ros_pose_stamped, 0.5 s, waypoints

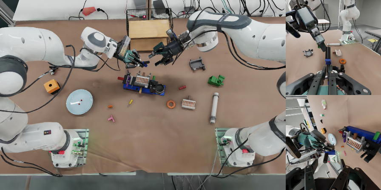R 415 -13 285, -29 83 -48, -18 -54 -82, 65. L 418 53 243, -27 -84 -48, -96 29 2, 10. Camera -57 34 1055, 33 2 -94, -1 -100 -2
right_pose: {position: {x: 0.4148, y: -0.0128, z: 0.2854}, orientation: {x: -0.860, y: 0.009, z: 0.173, w: 0.480}}
right_gripper: {position: 0.0654}
left_pose: {position: {x: 0.4178, y: 0.0532, z: 0.2428}, orientation: {x: 0.516, y: -0.688, z: 0.297, w: 0.416}}
left_gripper: {position: 0.0096}

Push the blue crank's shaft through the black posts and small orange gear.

right_pose: {position: {x: 0.4172, y: 0.0158, z: 0.2676}, orientation: {x: -0.862, y: 0.016, z: 0.173, w: 0.476}}
right_gripper: {position: 0.0652}
left_pose: {position: {x: 0.4179, y: 0.0538, z: 0.2428}, orientation: {x: 0.516, y: -0.688, z: 0.297, w: 0.415}}
left_gripper: {position: 0.0001}
